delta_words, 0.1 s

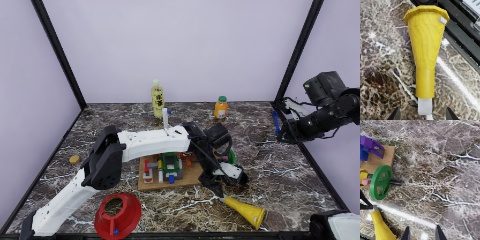R 323 430 409, -22 88 42, 95 10 28, 26. L 143 592 326, 50 78 -37, -60 0 -80, 50. Camera 653, -1 65 76, 100 1 0

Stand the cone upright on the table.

R right 0 tipaway 0 open 1 L right 5 down 8 near 12 tipnear 2 cw 2 open 1
